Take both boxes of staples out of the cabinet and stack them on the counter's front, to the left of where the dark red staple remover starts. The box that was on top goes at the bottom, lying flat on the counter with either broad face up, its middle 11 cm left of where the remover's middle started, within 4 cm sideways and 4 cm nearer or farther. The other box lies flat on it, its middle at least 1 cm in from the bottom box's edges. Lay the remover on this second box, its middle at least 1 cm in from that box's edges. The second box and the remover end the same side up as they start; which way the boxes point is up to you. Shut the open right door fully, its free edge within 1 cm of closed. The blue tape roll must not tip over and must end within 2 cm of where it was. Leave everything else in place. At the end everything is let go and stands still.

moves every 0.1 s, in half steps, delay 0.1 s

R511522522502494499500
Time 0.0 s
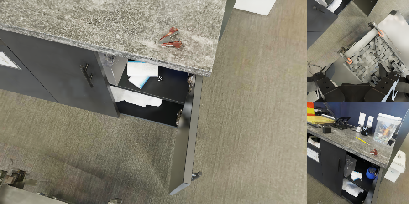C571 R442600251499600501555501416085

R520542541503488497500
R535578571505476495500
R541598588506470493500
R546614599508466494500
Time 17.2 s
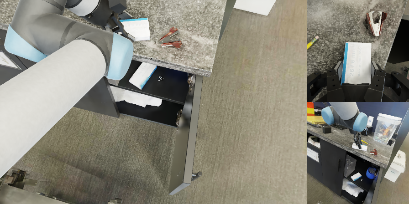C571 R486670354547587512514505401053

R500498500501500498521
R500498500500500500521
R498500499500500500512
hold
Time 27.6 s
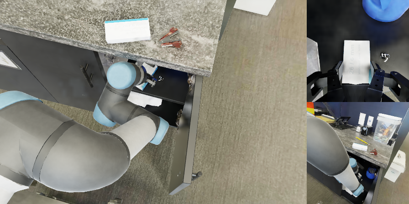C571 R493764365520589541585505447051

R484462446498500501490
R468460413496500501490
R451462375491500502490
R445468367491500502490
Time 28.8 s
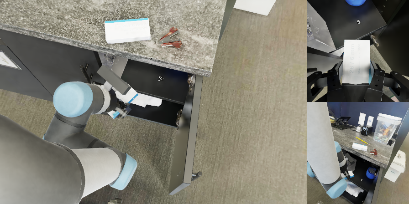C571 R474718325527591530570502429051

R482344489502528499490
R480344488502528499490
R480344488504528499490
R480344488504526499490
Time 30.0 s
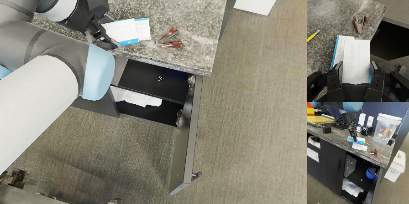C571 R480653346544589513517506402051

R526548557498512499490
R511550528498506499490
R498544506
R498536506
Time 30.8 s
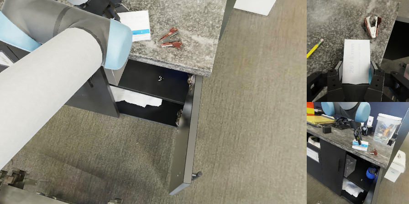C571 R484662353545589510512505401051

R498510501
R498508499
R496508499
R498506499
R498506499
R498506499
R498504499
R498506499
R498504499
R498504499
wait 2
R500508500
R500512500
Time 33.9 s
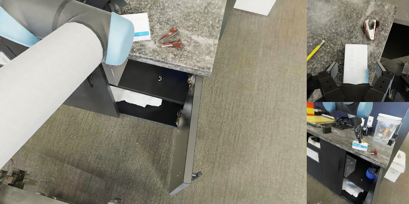C571 R487658352540591509513504401073

R626500472488490538495
R614510475489490534493
R594512480492492529500
R551508489496496515500
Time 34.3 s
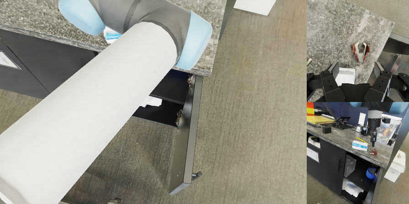C571 R508658347517599503519500402066

R526504497498498508500
R504502499
R504502501
R504504499
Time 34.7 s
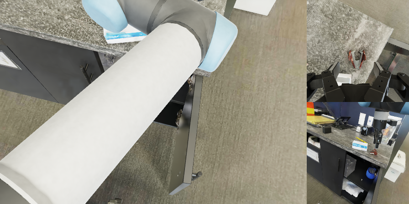C571 R511658346514599502520500402066

R504502499
R504504499
R504504499
R504504499
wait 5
R510516503
R519532505500498500500
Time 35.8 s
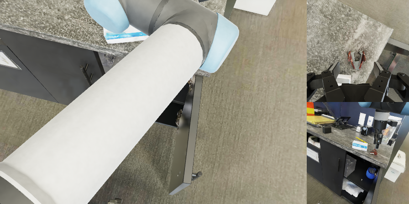C571 R511659346513599502520500402066

R522552504
R516560502
R508554502
R502542501
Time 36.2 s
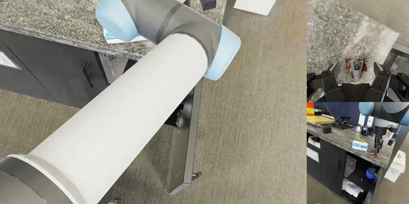C571 R514667347513599503521500402066

R498522499500500500493
R499512498500500500493
R499504498500500500493
R497504497
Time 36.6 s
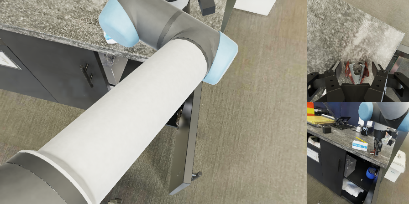C571 R515671347514599503521500402059

R497504497
R497504497
R496502499
R498502499
hold
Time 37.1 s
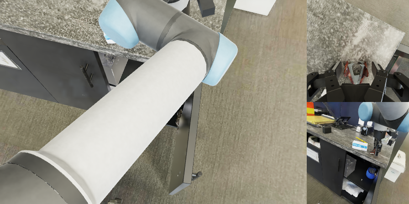C571 R515671347514599503521500402058

hold
R498500499500500500463
R498500499500500500463
R498500499500500500464
R498498499500500500480
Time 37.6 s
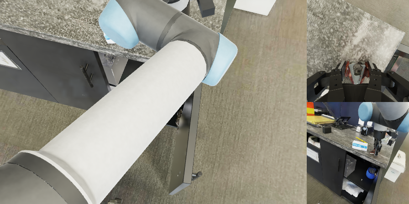C571 R515671347514599503521500402040

R498500499500500500482
R498500499500500500482
R498500499500500500482
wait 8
R498476499
R498454499
R498418501
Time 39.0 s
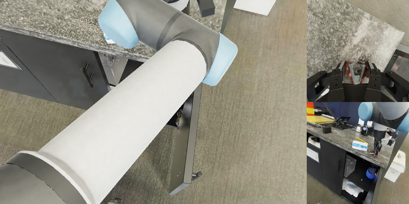C571 R515670347513599502521500402040

R497394503
R452408516
R407440529
R370478537
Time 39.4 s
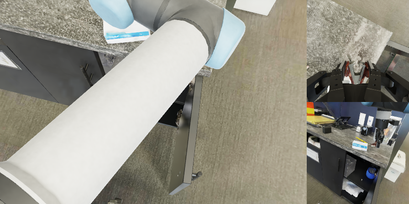C571 R510656348513599502520499402040

R365492538
R402512527
R441524517
R482526505
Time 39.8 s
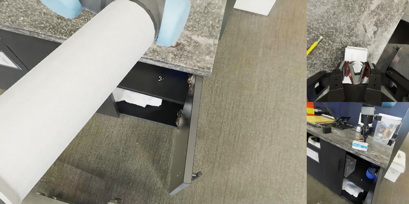C571 R489657353513599503520500402040

R491522504
R498512501
R498506501
hold
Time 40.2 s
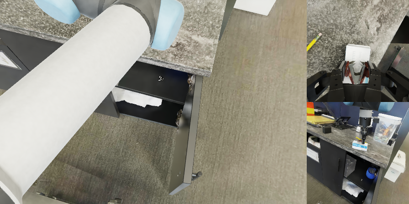C571 R488660354513599503520500402040

hold
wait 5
R500500500500500500524
R500500500500500500524
R500500500500500500524
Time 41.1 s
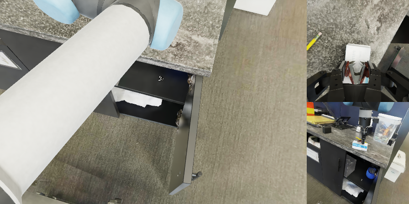C571 R488660354513599503521500402048

R500500500500500500516
hold
hold
hold
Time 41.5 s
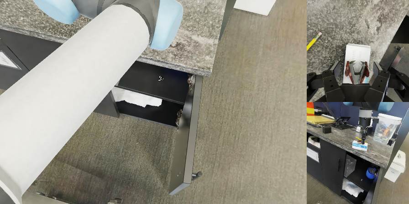C571 R488660354513599503521500402064

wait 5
R500480500
R500458500
R502422501
R502398501
R533420463493498502491
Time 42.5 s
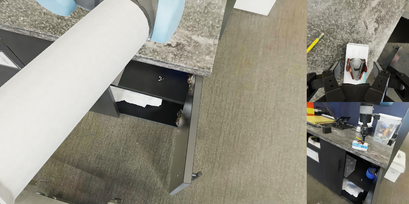C571 R487651353513599502521499402064

R564456424486496507491
R592500388478494511480
R596514381478494513488
R598526375478494513479
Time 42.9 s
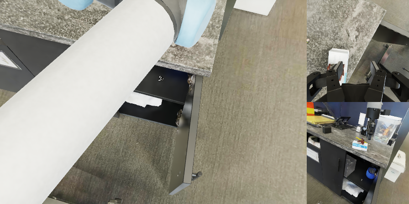C571 R500649337507599490524489404044

R598526375478494513489
R598528375476494512479
R598528375476494512488
R598532375476494512478
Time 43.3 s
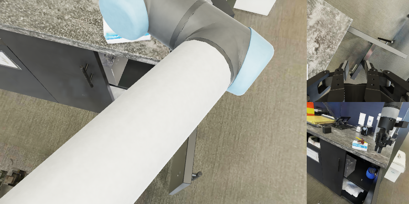C571 R515654318501597478528478407027

R598534373476496512489
R590548379476496512481
R585558386478496511491
R553588417485496508489
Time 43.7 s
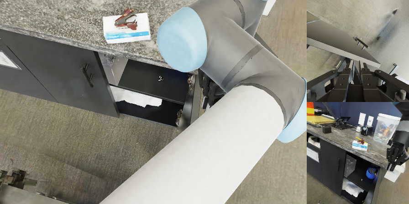C571 R533663293494592462534466412002

R526610443493498504500
R496626470
R488622476
R463580490499498502499
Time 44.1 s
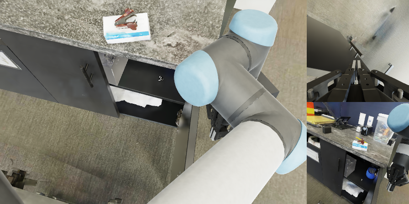C571 R535684286493591459536464414001

R445538498501496502499
R421506510505488503499
R411498515509484505499
R397496528515474506499
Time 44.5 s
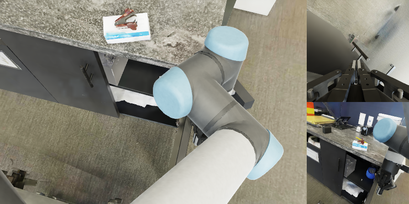C571 R525690286493591460540466415001

R393496535519470505499
R392498554528456503499
R394498565534448503499
R404498578543436501499
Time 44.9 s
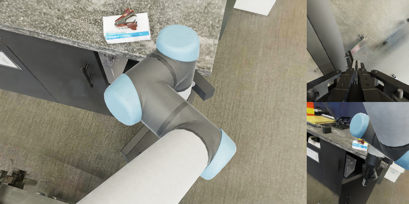C571 R506690293498596471558478422001

R414498582546432498499
R425498587553432489499
R428500590558438485499
R438500591558448485499
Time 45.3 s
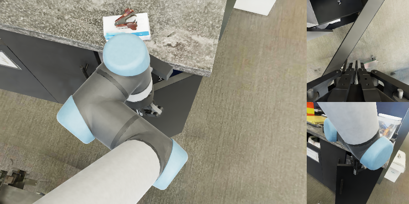C571 R491691308507600502585495448001

R446502593555456488499
R457510590548468490499
R463516585545476494499
R473522576540488496499
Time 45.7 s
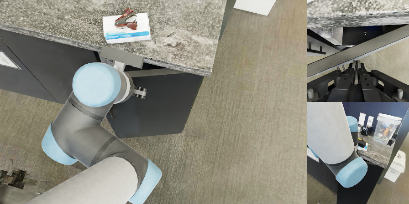C571 R482693327510591541596501472001

R479524571538494498499
R491522558530498498499
R496516545521498497499
R501508527511498497499
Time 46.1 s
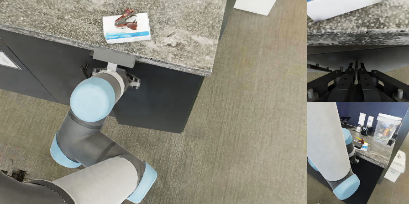C571 R479697337510581558597505476001

R501504521507500498499
R501500511
R500500506
R501498502
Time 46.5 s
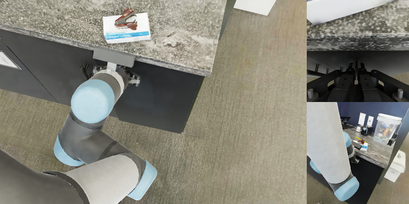C571 R479698339511579560597505476001

hold
R503498503
R501498502
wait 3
R501498502
R503498505
R502498507
R502498507
R501500504
hold
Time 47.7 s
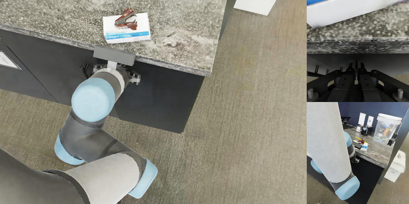C571 R479698340511579560597505476001

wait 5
R497488487498500501499
R494474476493500502499
R487430465492500500528
R482392466492500498528
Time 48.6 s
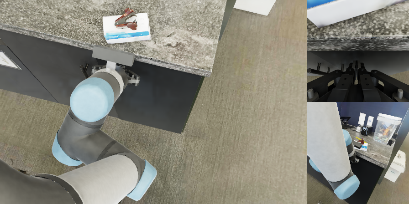C571 R478695338510581558597505476002

R479360470497502495540
R478354473500502494540
R480374480502502492540
R484398483502500494540
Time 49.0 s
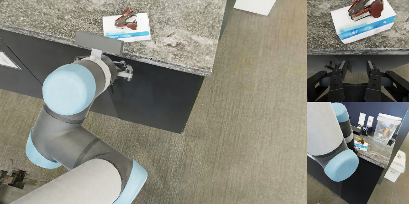C571 R474670332514581556597501475051

R492446492501500496534
R495474495501500498522
R499496498500500500509
R499496498
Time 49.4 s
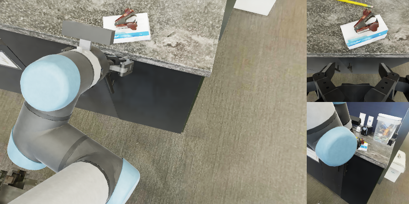C571 R473663331515581557597500475085

R499496498
R501496498
R501494498
R501496498
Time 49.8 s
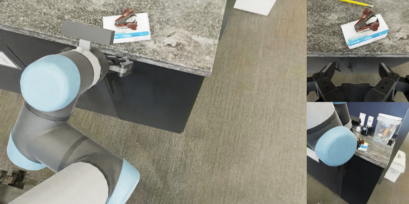C571 R473663331515581557597500475085

R501496498
hold
hold
hold
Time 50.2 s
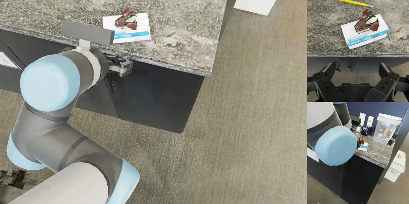C571 R473663331515581557597500475085

hold
hold
hold
hold
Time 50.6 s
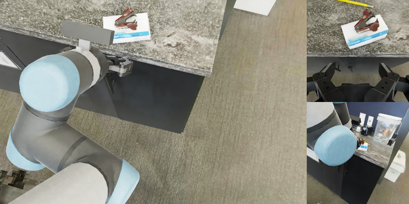C571 R473663331515581557597500475085

hold
hold
hold
hold
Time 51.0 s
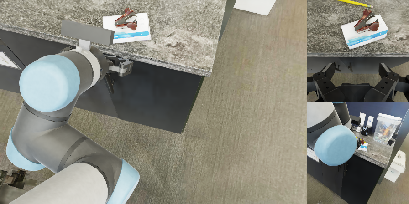C571 R473663331515581557597500475085

done
